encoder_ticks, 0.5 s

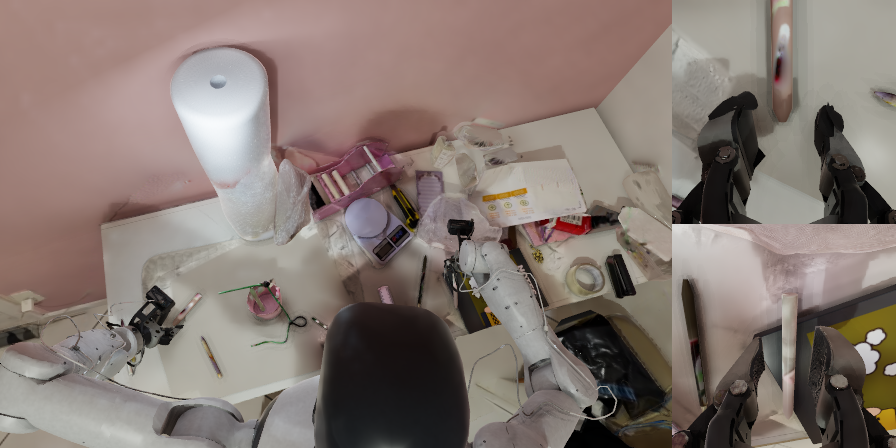R joints -38 -46 37 -81 -31 27 73, 487 -290 42, 22 1 -98, 3 -100 0, 35. L joints 128 18 -61 -95 17 -12 24, 261 494 42, 47 -30 -83, -53 -85 0, 41. Camera 66 53 1303, 38 1 -92, 8 -100 2
1612,1523,2465,1127,1698,2358,2883,35,3499,2252,1356,963,2237,1909,2327,41

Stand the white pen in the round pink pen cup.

1604,1516,2461,1144,1698,2352,2863,36,3499,2252,1356,963,2237,1909,2327,42
